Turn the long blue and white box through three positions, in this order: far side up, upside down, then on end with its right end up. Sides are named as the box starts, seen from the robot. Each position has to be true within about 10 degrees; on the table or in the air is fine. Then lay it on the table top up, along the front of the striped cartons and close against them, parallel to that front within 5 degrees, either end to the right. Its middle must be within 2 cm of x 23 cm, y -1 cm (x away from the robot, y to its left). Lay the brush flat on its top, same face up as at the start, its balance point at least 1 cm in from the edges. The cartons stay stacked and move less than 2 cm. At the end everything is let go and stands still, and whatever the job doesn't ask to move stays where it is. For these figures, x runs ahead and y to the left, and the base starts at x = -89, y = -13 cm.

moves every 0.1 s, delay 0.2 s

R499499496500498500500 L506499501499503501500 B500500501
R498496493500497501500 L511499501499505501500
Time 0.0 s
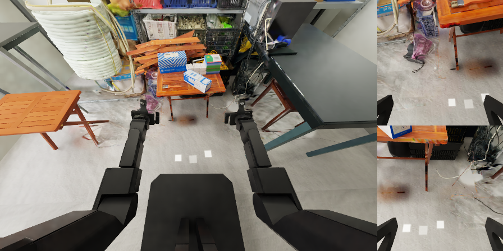C560 R570634352506555583599487501099e579608234 L437633352490556582599515502099e432608235

R499494482499494501500 L524497503498511502500
R499491474499490501500 L533495505496516504500
R503491482501494499500 L521492505499511503500
R502490482501494499500 L517490505500511503500
R496489477500491502500 L525494501497515504500
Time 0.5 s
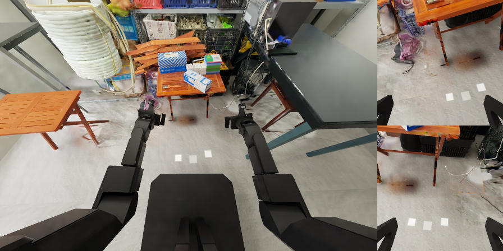C560 R568634345497558581599488511099e582607229 L449634352501560580598516486099e432608237

R501488480500493501500 L520494503498512504500
R504491478500494499500 L522492503499512503500
R499487475500491501500 L528494499497516504500
R501488480500493501500 L520494500498512503500
R506490477500494500500 L520492501499512503500
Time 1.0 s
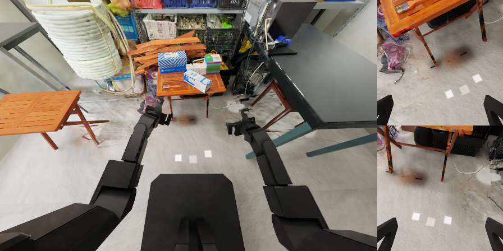C560 R566632334485560579596491525099e589604220 L461633352515564575591520464099e429606242

R500488473500491501500 L527495497497517504500
R503489479501493499500 L519495499498512503500
R503491477500493500500 L517496499498511503500
R499487473500491502500 L523498494496516504500
R503489479500494500500 L516498497497511503500
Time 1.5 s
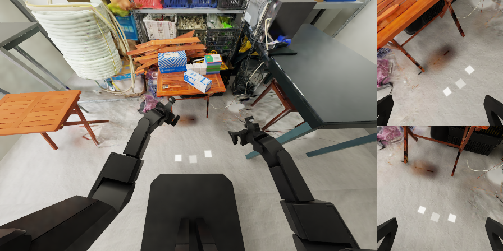C560 R566631322475562574592492538099e598599210 L475631351529568567579522443099e428604249

R503491477500494500500 L513499498498510504500
R498486473500491501500 L520503492495515505500
R502489477500493500500 L516502495496512503500
R503490477500493500500 L513499497498511503500
R500487473500491502500 L518501491495515504500
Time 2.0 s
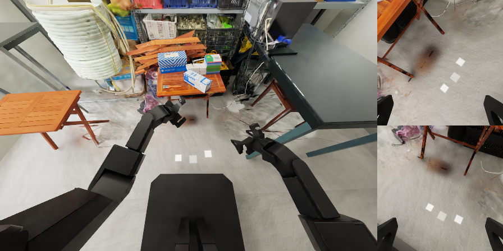C560 R565628309464564568586495550099e605592202 L487630348540574555562522425099e427602256

R502490476500493500500 L513501494496511504500
R503492475499493500500 L511499497498511504500
R499487472500491501500 L518501490496515504500
R502489476500493500500 L514501493496511503500
R502490475499493501500 L514499494496511503500
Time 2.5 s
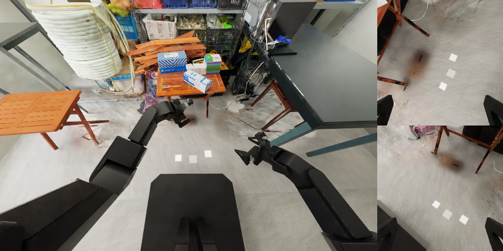C560 R565626296454564561579498561099e612584195 L496629344546578541543521412099e428599263

R500487472500491502500 L520499488495516503500
R503490477500493500500 L517499493497512502500
R502493486500496500500 L518497493497512502500
R499490492501496501500 L520499487495516503500
R499492494 L524497487494519504500
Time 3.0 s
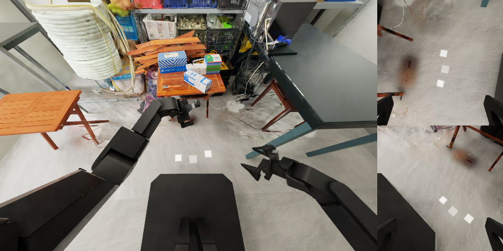C560 R566624283447566553571500570099e619573188 L503628340549583526521517404099e429595272

R500494498 L524494488494519504500
R499493502 L519495489495518504500
R499493502 L516497488495516503500
R499494502 L510500492496511503500
R499494502 L509499493497510502500
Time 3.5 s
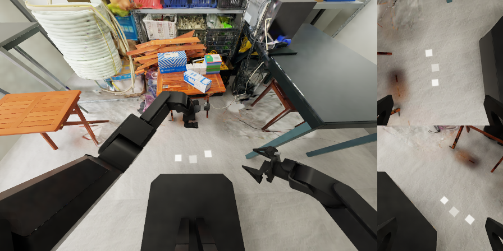C560 R566623281445566552569501572099e620571187 L513625333548588503489509401099e434589283

R499494502 L508498493497510502500
R499494502 L508497495497509502500
R499494502 L508497495497508501500
R499494502 L506498496498506501500e501485514
R500495502 L505498495498506502500e501483515
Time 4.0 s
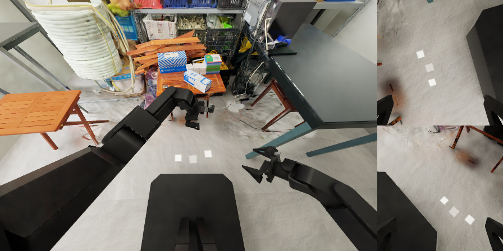C560 R566623281445566552569501572099e620571187 L516624330544589491472504404099e438584289

R500497502 L501498496498508503500
R500498501 L497500499498505503500
L497502500498502502500
hold
hold
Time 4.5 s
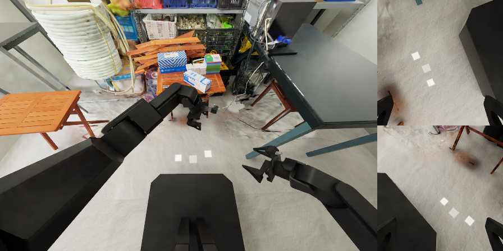C560 R566622281445565552569500573099e620571187 L518623328541590485463501407099e439578295

hold
hold
hold
hold
hold
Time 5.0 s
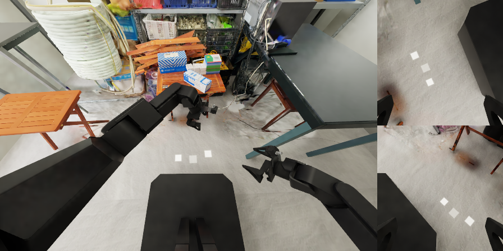C560 R566622281445565552569500573099e620571188 L518623328540590484462500407099e439578295

B504503499
B509505497
B513507496
B516509495
B518510495
B518510495
B518511494
B518511494
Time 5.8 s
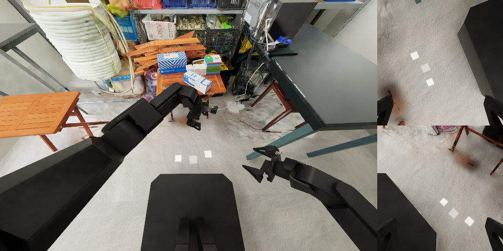C560 R568622280444565552568500573099e622571187 L519623327540590484463500407099e441578294

B518511494
B518511494
B518510495
B518510495
B518510495
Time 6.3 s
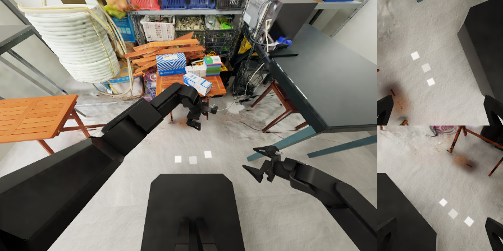C560 R567621278444565552568500573099e622570184 L519622324540590484463500407099e440577290

B518510494
B518511494
B518511494
B518511494
B519510495
